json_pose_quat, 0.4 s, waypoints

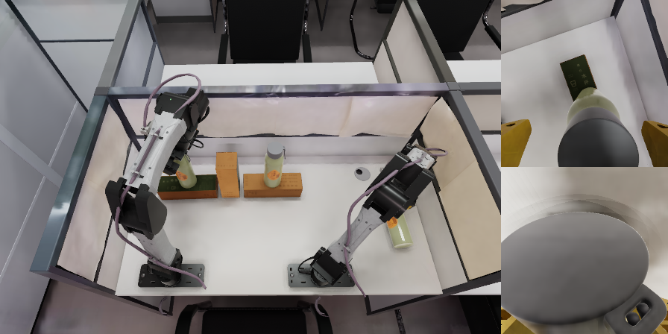R 222 -495 21, -26 -1 -97, 2 -100 0, 57. L 301 208 247, 12 39 -91, 95 -31 -1, 93. Camera -190 -33 992, 51 2 -86, 0 -100 -2
{"right": {"position": [0.222, -0.495, 0.021], "rotation": [0.002, 0.991, 0.012, -0.132], "gripper": 0.057}, "left": {"position": [0.301, 0.208, 0.247], "rotation": [0.126, -0.792, -0.574, -0.166], "gripper": 0.093}}

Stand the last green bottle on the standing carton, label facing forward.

{"right": {"position": [0.223, -0.495, 0.044], "rotation": [0.003, 0.992, 0.013, -0.125], "gripper": 0.016}, "left": {"position": [0.300, 0.203, 0.262], "rotation": [0.087, -0.784, -0.582, -0.196], "gripper": 0.094}}
